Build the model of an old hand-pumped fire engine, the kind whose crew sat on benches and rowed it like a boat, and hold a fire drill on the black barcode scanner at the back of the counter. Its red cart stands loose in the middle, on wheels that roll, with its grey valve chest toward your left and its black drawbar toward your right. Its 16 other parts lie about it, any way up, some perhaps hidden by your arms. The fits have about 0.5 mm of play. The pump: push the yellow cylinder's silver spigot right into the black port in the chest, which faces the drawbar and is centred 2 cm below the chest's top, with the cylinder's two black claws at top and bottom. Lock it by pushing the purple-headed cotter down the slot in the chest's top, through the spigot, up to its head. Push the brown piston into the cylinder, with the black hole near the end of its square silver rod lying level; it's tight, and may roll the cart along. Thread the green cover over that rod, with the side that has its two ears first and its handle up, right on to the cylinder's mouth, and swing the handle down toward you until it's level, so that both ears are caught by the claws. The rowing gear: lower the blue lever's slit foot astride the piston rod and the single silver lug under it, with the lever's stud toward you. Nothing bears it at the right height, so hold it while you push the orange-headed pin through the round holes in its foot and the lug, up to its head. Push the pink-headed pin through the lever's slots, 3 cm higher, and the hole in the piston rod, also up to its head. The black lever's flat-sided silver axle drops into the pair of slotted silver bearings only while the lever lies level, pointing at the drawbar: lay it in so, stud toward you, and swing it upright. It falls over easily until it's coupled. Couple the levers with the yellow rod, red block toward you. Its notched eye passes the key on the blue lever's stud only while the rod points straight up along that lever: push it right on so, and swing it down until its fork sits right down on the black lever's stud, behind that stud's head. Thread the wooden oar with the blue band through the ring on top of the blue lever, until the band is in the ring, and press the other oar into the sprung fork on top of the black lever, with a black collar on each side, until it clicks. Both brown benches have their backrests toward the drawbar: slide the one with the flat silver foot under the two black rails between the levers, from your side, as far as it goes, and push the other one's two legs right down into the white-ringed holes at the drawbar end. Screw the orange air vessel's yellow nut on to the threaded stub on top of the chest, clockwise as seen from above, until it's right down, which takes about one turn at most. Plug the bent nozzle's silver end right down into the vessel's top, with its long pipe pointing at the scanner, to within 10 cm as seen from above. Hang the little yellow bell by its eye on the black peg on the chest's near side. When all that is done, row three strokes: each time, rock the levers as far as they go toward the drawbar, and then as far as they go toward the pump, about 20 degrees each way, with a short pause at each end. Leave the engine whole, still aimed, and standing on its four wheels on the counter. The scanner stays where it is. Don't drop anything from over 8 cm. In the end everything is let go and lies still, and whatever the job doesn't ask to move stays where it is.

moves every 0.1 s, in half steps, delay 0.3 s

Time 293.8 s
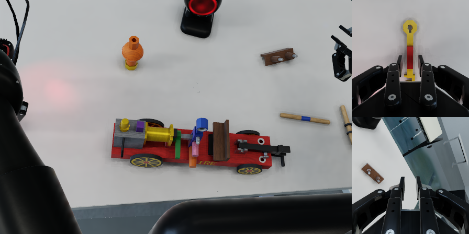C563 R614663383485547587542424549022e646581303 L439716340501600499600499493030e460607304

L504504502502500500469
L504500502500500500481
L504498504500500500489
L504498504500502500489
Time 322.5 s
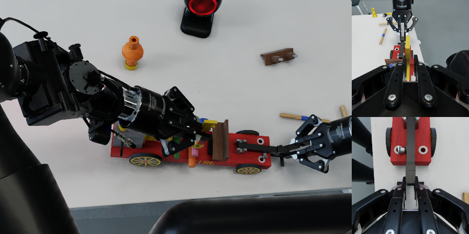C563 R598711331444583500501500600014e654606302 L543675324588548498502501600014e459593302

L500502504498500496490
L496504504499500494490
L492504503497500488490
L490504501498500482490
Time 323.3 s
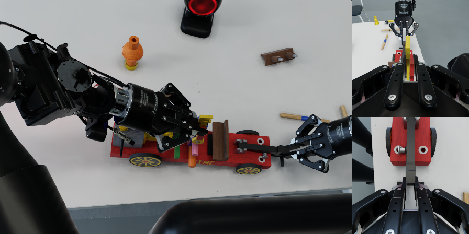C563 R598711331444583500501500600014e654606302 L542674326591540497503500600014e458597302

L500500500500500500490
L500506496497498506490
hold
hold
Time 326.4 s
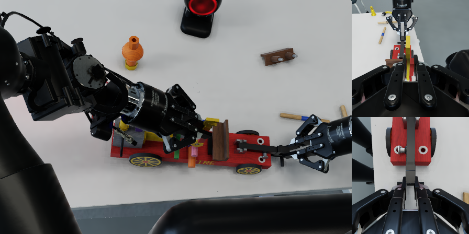C563 R598711331444583500501500600014e654606302 L544675325586551496503502600014e461592303

hold
hold
hold
hold
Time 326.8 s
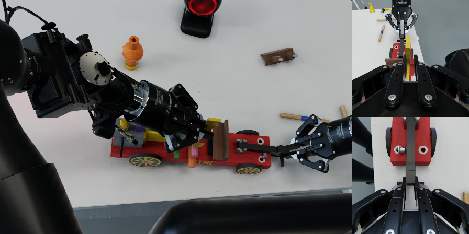C563 R598711331444583500501500600014e654606302 L544675325585552496503503600014e462591303

L500502502500500498490
L498500502502500496490
L498500502503498494490
L496500502501498494490
L494502499
L494502499501500494490
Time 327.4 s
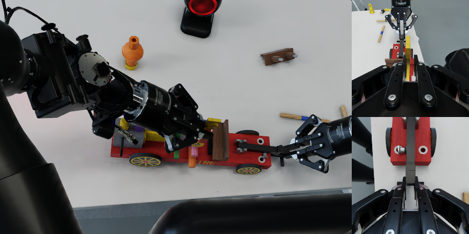C563 R598711331444583500501500600014e654606302 L544675325586551496504502600014e461591303

L497502492
L498502484
L499500488
L499500490
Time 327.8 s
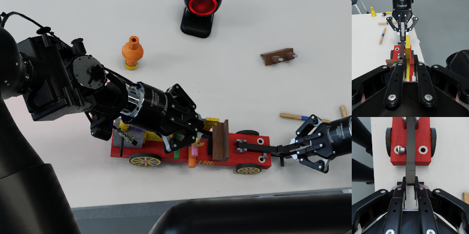C563 R598711331444583500501500600014e654606302 L544675325587549496503501600014e460593303

L499500494
hold
L502496500
L502496500
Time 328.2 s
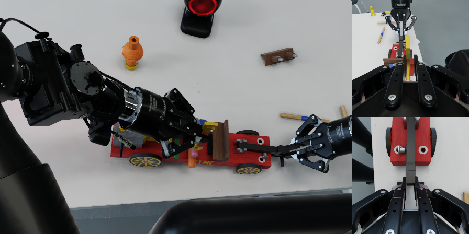C563 R598711331444583500501500600014e654606302 L543675323587549497503502600014e459593302

L502496500
hold
hold
hold
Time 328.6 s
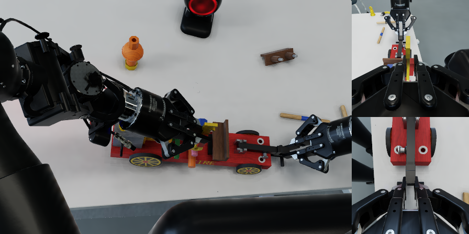C563 R598711331444583500501500600014e654606302 L543675323587549497503502600014e459593302

L500496500
L500494500
L500494502
L500492502
L500494502
hold
L502498502
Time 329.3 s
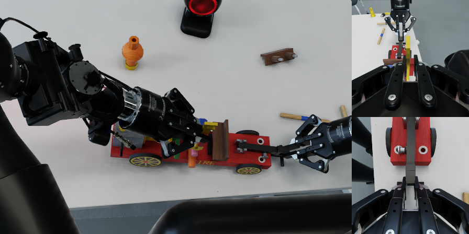C563 R598711331444583500501500600014e654606302 L543674323588548497503502600014e459593302

L502498504
L501500506
L501500508
L501500508
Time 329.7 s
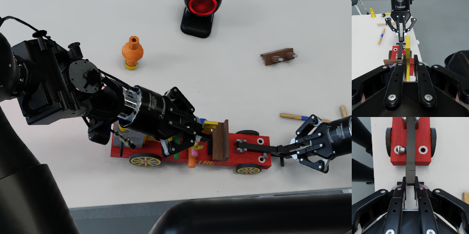C563 R598711331444583500501500600014e654606302 L543674323588548497503502600014e459592302

L501502508
L501502508
L501502508
L495502508499498490490
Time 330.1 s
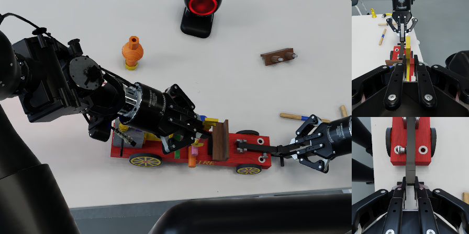C563 R598711331444583500501500600014e654606302 L543674324588548496503502600014e459592302

L489502507498498482490
L489504507497496486490
L489504507497496486490
L487502505498498482490
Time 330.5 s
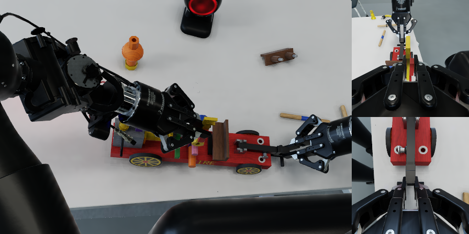C563 R598711331444583500501500600014e654606302 L542674325589545495504502600014e459594302

L491504505499498486490
L501504506500498504490
L510502505498498516490
L514498505502500520490
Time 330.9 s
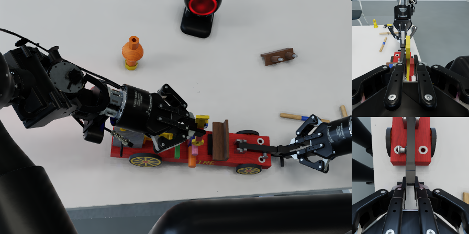C563 R598711331444583500501500600014e654606302 L541674325593536495504503600014e457600302

L514498505502500520490
L514498503502502522490
L514498503502502522490
L512498503503502514490
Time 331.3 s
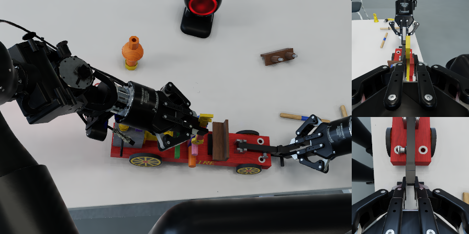C563 R598711331444583500501500600014e654606302 L542674326590543496502504600014e458596302

L512500503501500514490
L514502503500500518490
L512500503501502514490
L500498504501502494490
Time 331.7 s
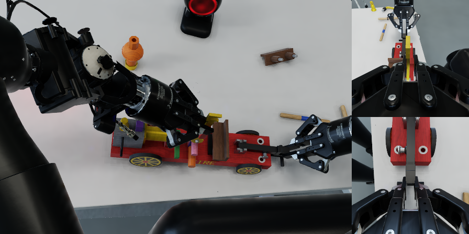C563 R598711331444583500501500600014e654606302 L544674327584555496502504600014e463590303

L489498505500500478490
L485506507498498476490
L487510505500498480490
L492510503499498488490
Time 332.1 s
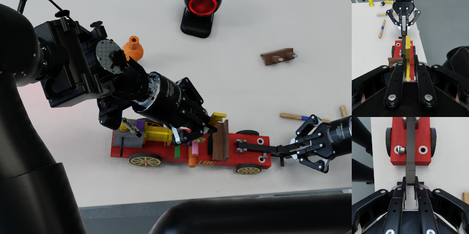C563 R598711331444583500501500600014e654606302 L545674327582557495504503600014e465589304

L492508501496496496490
L494506501
L496506502
L496506502
